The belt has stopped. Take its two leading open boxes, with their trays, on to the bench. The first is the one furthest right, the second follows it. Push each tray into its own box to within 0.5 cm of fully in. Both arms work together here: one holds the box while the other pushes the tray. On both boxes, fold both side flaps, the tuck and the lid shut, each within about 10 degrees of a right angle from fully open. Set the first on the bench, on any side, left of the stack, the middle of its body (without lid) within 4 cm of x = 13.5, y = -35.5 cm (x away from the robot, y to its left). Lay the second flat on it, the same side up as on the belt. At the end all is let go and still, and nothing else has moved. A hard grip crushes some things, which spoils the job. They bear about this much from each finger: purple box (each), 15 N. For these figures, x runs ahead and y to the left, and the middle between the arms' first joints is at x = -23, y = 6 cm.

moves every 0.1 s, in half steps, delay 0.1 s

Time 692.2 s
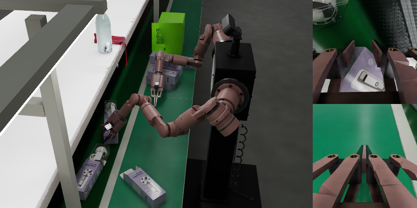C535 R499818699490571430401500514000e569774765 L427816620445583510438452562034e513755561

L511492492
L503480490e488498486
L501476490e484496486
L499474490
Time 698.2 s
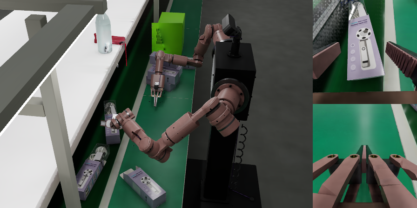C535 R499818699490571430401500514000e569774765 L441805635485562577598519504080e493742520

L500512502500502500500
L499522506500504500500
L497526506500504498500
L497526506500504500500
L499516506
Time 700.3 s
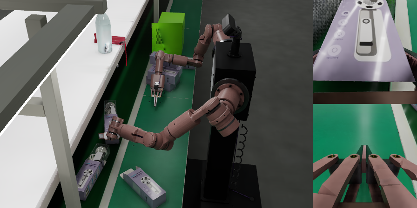C535 R499818699490571430401500514000e569774765 L437824636487562577599500516080e496747536

L501504504500500500495
L500500502500500500495
L500500500500500500492
L500498500500500500493
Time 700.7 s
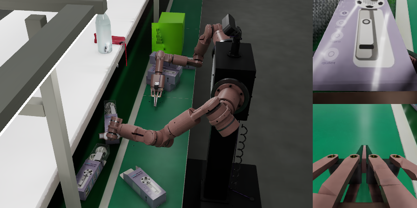C535 R499818699490571430401500514000e569774765 L437824637488562578599500516079e496747538

L500500498500500500495
L500500500500500500506
hold
hold
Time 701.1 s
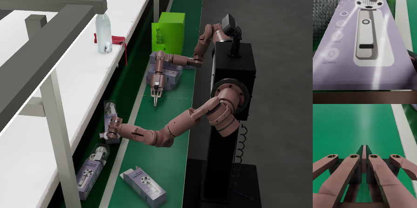C535 R499818699490571430401500514000e569774765 L438824638488562578599500516078e497747538

L500488500504500501500
L500478500508500501500
L501478496516500502500
L501474494523500503500
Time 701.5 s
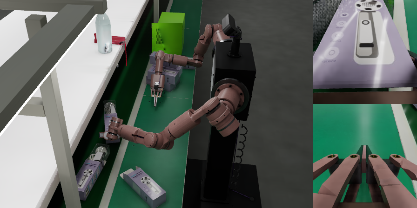C535 R499818699490571430401500514000e569774765 L438820638488556582599501514078e498749535

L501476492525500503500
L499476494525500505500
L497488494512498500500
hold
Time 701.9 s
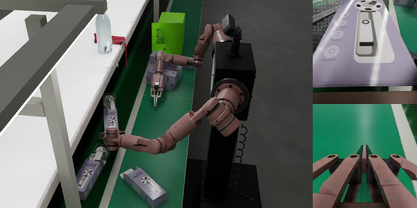C535 R499818699490571430401500514000e569774765 L437817635486543589599500515078e501754532

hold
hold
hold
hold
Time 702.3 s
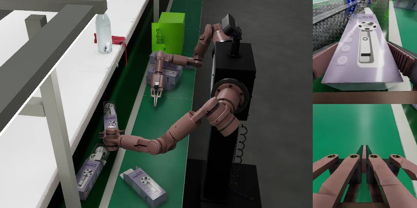C535 R499818699490571430401500514000e569774765 L437816635486543589599500516078e501754532

L500500502500500500514
hold
L500502500
L500502500
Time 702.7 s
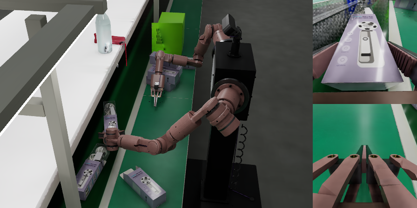C535 R499818699490571430401500514000e569774765 L437816635486543589599500516080e501754532

L499514496488500498500
L501526490475500495500
L501522490478500499500
L499520496486500500500
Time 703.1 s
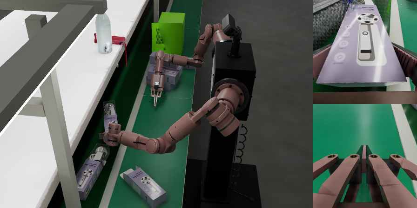C535 R499818699490571430401500514000e569774765 L438819635487552584599499516080e499752532

L502522500488502498500
L501520504488502498500
L499516504490500499500
L498508502496500501495
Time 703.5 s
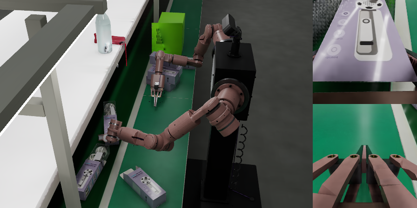C535 R499818699490571430401500514000e569774765 L437824634487561579599500516080e497749534

L500502500500500500495
L500500500500500500495
L500500500500500500494
L500500500500500500495
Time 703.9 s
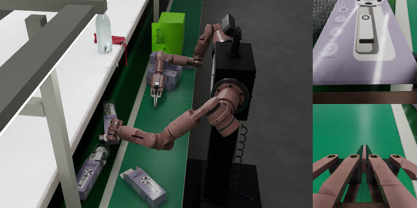C535 R499818699490571430401500514000e569774765 L437824635488562578599500516078e497748535

L500502500498500500495
L500502500500500500506
hold
L500488500504500501500
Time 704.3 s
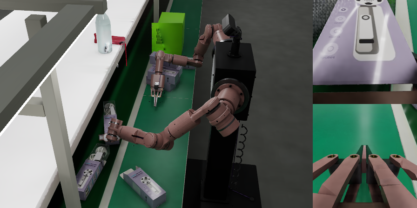C535 R499818699490571430401500514000e569774765 L437825635487561578599500516078e497748535

L500476500506500501500
L499476496510500501500
L501476494514500502500
L501474492514500502500
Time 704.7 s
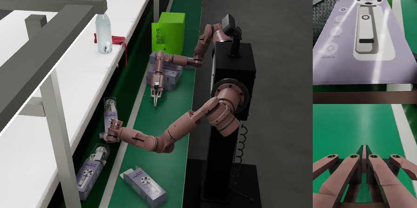C535 R499818699490571430401500514000e569774765 L438819635487555583599500515078e498750531

L501480492512500502500
L499490496506498501500
hold
hold
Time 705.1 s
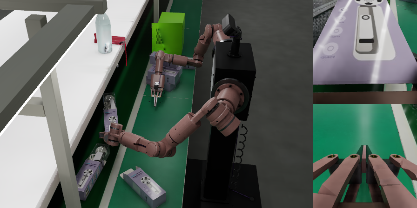C535 R499818699490571430401500514000e569774765 L438817634487550585599500516078e499753527

hold
hold
hold
hold
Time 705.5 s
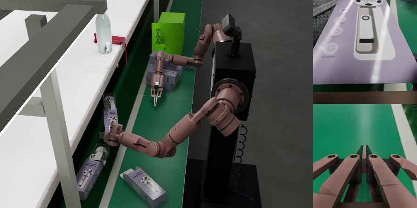C535 R499818699490571430401500514000e569774765 L438817634487550585599500516078e500753527

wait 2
L517502504502504498500e506508501
L560502512507512495500e523530495
L605496512515520494500e546554482
L635494497519526493500e569572472
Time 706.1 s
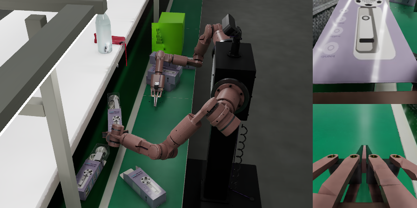C535 R499818699490571430401500514000e569774765 L447816635493547588600498509078e504758525

L640490477520526495500e587578470
L629490452518520500500e600574466
L610496432512514502500e606564465
L590504423507510505500e599550470
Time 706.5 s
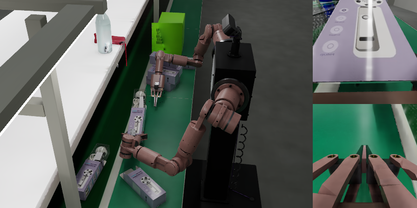C535 R499818699490571430401500514000e569774765 L476813628511535593599496490078e521772519

L567508432503506506500e582534477
L540508456e550518485
L514504484e521506493
hold
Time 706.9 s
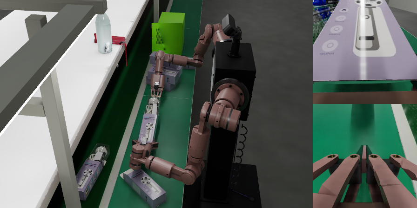C535 R499818699490571430401500514000e569774765 L489815616514533593599499485078e536779514

hold
hold
hold
hold
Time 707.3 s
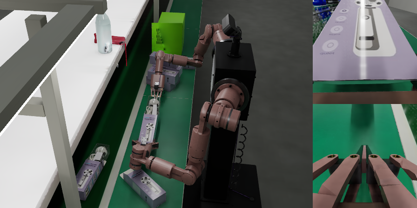C535 R499818699490571430401500514000e569774765 L489815616514533593599499485078e536779514

R499504494 L499512496488500504500
R498510488 L499524494477500505500
R498510486 L501526496474500504500
R498510486 L501526494474500504500
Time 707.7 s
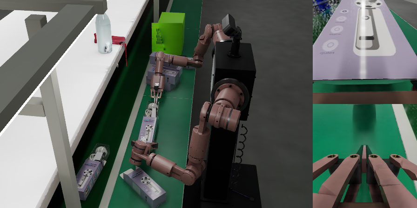C535 R499819697490571430401500514000e569775764 L488818615512546588599500487078e536779514

R498510486 L499526494475502506500
R498510486 L499526494474502504500
R498510486 L500518498484500502500
R498510486 L500514500494500503500
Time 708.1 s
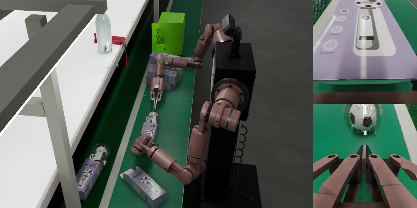C535 R498821694490571430401500514000e568776762 L488822615511559580599500486078e534779515

R497500480 L502508500
R497492476
R496490474
R496490474
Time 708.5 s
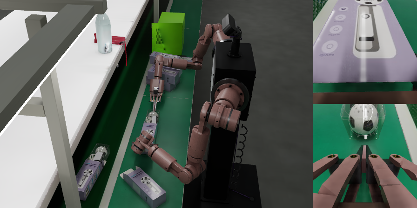C535 R498821690490571430401500514000e567776760 L488824614511561579599500487078e534779515

R496490474
R496490474
R496490472
R498494484
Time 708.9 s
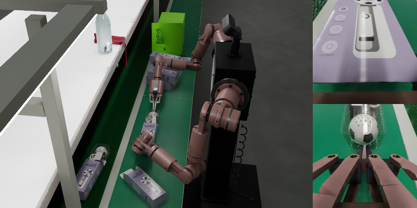C535 R497819684490571430401500514000e566776757 L488824614511561579599500487078e534779515

R498498484
R497500476
R498498472
R496498472
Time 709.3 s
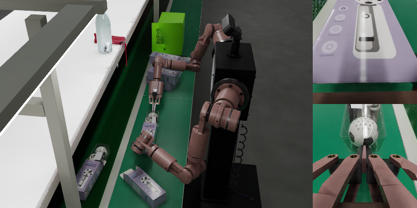C535 R496819680490571430401500514000e564777754 L488824614511561579599500487078e534779515

R496498472
R497498476
R497490480504500499500 L500494502504500499500
R498480482508500499500 L498488502506500499500
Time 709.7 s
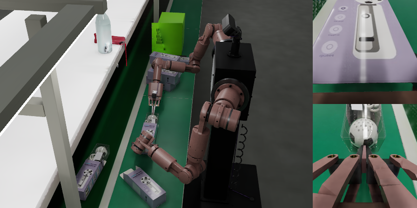C535 R495818675490571431401500514000e563777751 L488824614511561579599500486078e534779515

R498478484508500499500 L498486500508500499500
R496482486506500499500 L500488500508500499500
R496488484 L500494500
R498496484
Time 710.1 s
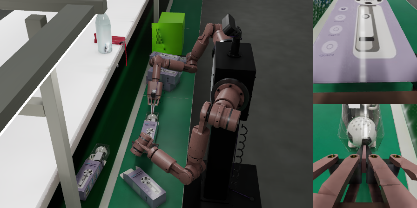C535 R495815671490575434401500514000e558775748 L488822614512557581599500486078e534779514

R498498482
R498498482
R500498482
R500496482
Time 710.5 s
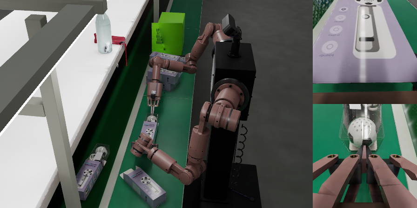C535 R494815668491575435401500514000e557775746 L488822614511557581599500486078e534779514

R498496482
R498496482
R498498482
R497498480
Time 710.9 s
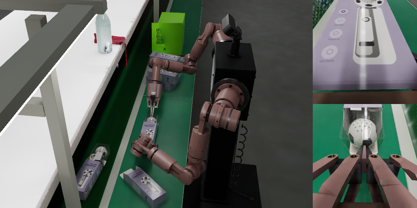C535 R494814664491575435401500514000e556775743 L488822613511557581599500486078e534779514

R497502476 L502502502
R498504474 L502502502498500500500
R498504474496500501500 L502502502
R497508480 L500504500498500500500
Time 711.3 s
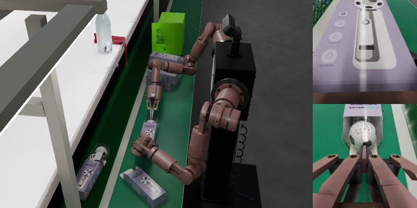C535 R493814659491574434401500514000e555775740 L488822614511558581599500487078e534779514

R500508482 L500504498
R500506484498500500500 L500504498496500501500
R499502490
R499502490
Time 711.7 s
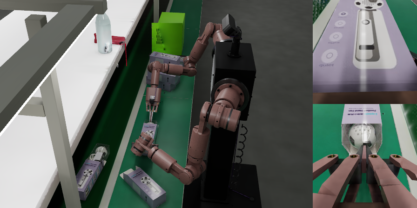C535 R493815656490573433401500514000e556775738 L488823613511559580599500486078e534779514

R498504488498500500500 L500502500
R500504488 L500504500
R501504490 L500504500498500500500
R499502490498500500500
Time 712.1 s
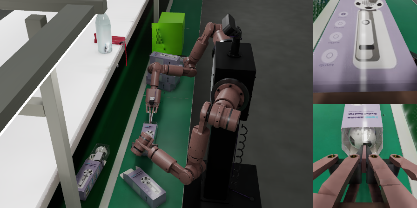C535 R492816653490573432401500515000e556776736 L488824613511559580599500487078e534779514

R499502490 L500502500
R499502492 L500504500498500500500
R499502494
R499502494498498500500
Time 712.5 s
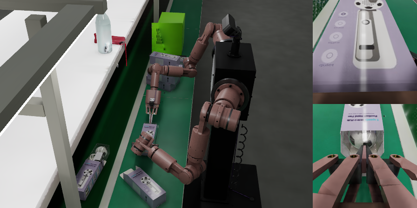C535 R492817652490572432401500515000e556776735 L488824614511560579599500487078e534779515

R501502494
R499502494 L500502500498500500500
R499500494
R499500496 L500502500
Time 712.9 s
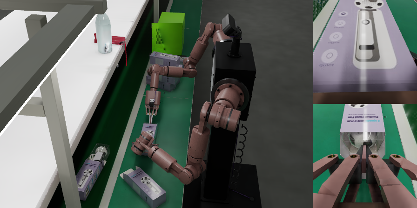C535 R492817650491572431401500514000e556776735 L488824614511560579599500487078e534779515

R499502496
R499502496
R499502494498500500500 L500502498498500500500
R499502494
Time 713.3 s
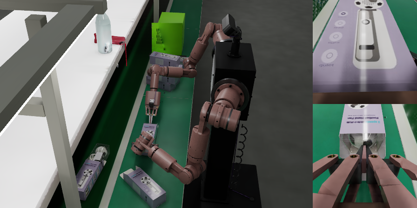C535 R492818650490572431401500514000e556776734 L488824614511560579599500487078e534779515

R501502496
R501500496 L500502500
R499500496
R499502496
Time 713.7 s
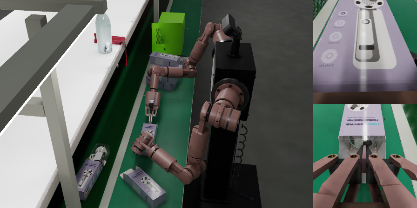C535 R492818649490571430401500514000e556776733 L488824614511561579599500487078e534779515

hold
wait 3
R499500496
R499500494498500500500
R499500492
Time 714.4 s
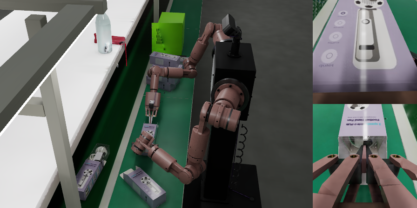C535 R492818648490571430401500514000e556776733 L488824614511561579599500487078e534779515

R499500492498498500500
R499500492
R499500492
R503492504500498500518
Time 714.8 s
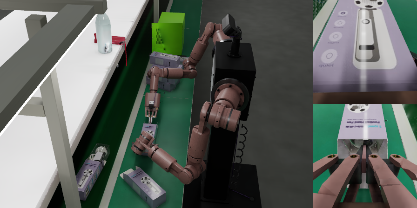C535 R491818646491570429401500513000e556776732 L488824614511561579599500487078e534779515

R506486517500498500518
R505486522500500500514
R505488523
R504492514
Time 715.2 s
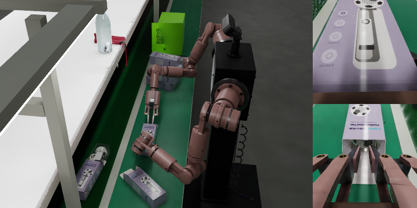C535 R492815649491570429401499512017e556775734 L488824614511561579599500487078e534779515

R502490512500500500523
R502484518500500500524
R501482520500502502514
R500490512
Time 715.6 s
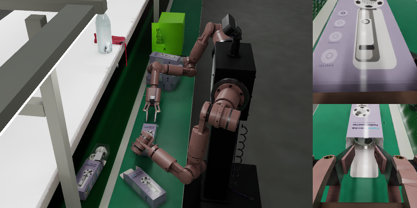C535 R493812653490570429401499512040e557776737 L488824614511561579599500487078e534779515

R503502506501506506514
R505506505501510510514
R507510507501512510522
R505510505502512512515
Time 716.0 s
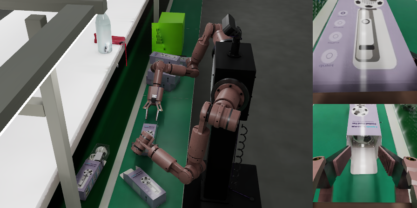C535 R493812654483569430402494518055e561778738 L488824614511561579599500487078e534779515

R505508505502512512523
R507508507502514512515
R506510501501508506509
R503508494
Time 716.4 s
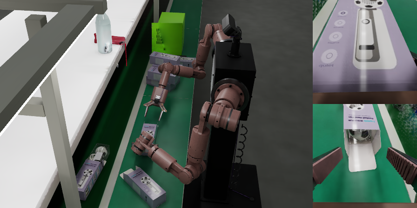C535 R494814656471569433405485527079e571781739 L488824614511561579599500487078e534779515

R498512488
R498518482
R499518480
R500510486
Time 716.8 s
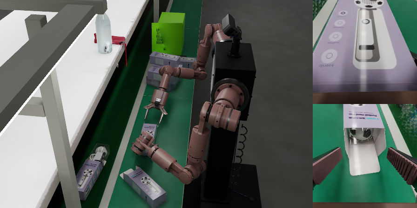C535 R494817653470568433405485527080e572782738 L488824614511561579599500487078e534779515

R494504497
R486502500
R484500500
R484500502
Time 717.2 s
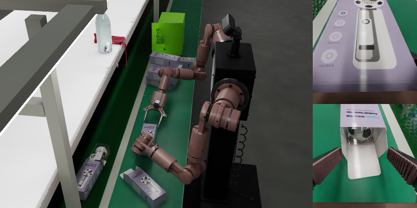C535 R492819652471569434405486527080e571781736 L488824614511561579599500487078e534779515

R493506495499490492500
R500510488498482484500
R496508488498482482500
R499510490498482482500
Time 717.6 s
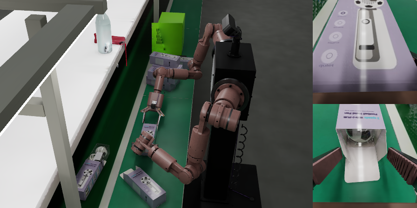C535 R491820650482569430402493519080e563779735 L488824614511561579599500487078e534779515

R503502495499490490485
R510498501500498498485
R508498501500500500473
R502496500500500500482
